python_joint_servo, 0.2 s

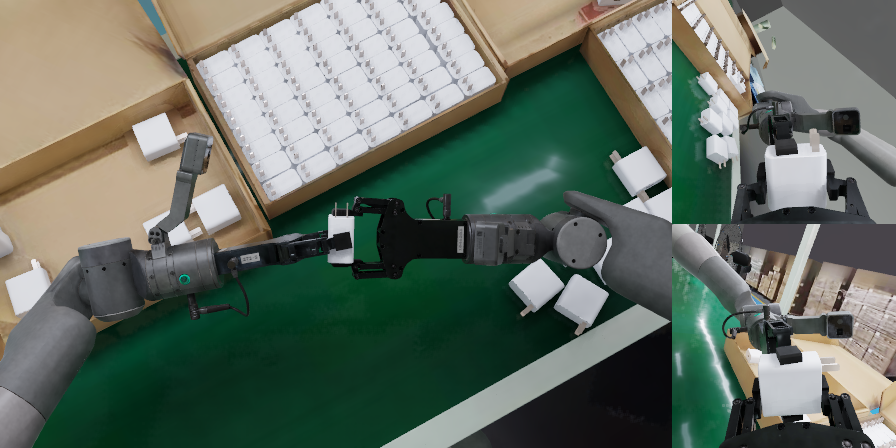R joints 48 52 -86 -87 45 -48 27, 382 -7 196, 13 99 11, 91 -16 37, 49. L joints -40 46 67 -85 -103 36 -49, 380 4 203, 1 -100 8, -37 7 93, 50. Camera 124 46 1097, 29 -5 -96, -16 -99 0
right.servo_j([0.834, 0.902, -1.509, -1.526, 0.782, -0.835, 0.468])
right.gripper.move(0.049)
left.servo_j([-0.700, 0.803, 1.175, -1.476, -1.801, 0.629, -0.847])
left.gripper.move(0.050)

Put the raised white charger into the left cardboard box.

right.gripper.move(0.011)
left.gripper.move(0.009)
